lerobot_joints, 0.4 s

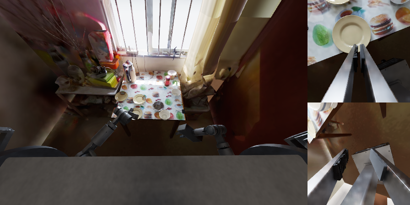R joints 86 -88 -82 -101 19 82 34, 354 -211 120, 21 44 -87, -38 -79 -49, 40. L joints 70 100 -69 -73 15 76 -16, 549 190 110, 39 -17 -91, -40 -91 -1, 4. Torso joints 224. Base. Camera 62 2 976, 59 -1 -81, -1 -100 0
{"right_j1.pos": 86.0, "right_j2.pos": -88.3, "right_j3.pos": -81.9, "right_j4.pos": -100.6, "right_j5.pos": 19.0, "right_j6.pos": 81.5, "right_j7.pos": 34.1, "right_grip.pos": 42, "left_j1.pos": 70.2, "left_j2.pos": 100.0, "left_j3.pos": -69.3, "left_j4.pos": -73.2, "left_j5.pos": 14.6, "left_j6.pos": 75.7, "left_j7.pos": -15.5, "left_grip.pos": 5, "t1.pos": 224.4, "forward.pos": 0.0, "left.pos": 0.0, "turn_left.pos": 0.0}

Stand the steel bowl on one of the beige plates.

{"right_j1.pos": 86.0, "right_j2.pos": -88.4, "right_j3.pos": -81.9, "right_j4.pos": -100.6, "right_j5.pos": 19.0, "right_j6.pos": 81.5, "right_j7.pos": 34.1, "right_grip.pos": 42, "left_j1.pos": 70.2, "left_j2.pos": 100.0, "left_j3.pos": -69.3, "left_j4.pos": -73.2, "left_j5.pos": 14.6, "left_j6.pos": 75.7, "left_j7.pos": -15.5, "left_grip.pos": 5, "t1.pos": 224.4, "forward.pos": 18.8, "left.pos": 4.1, "turn_left.pos": 0.0}
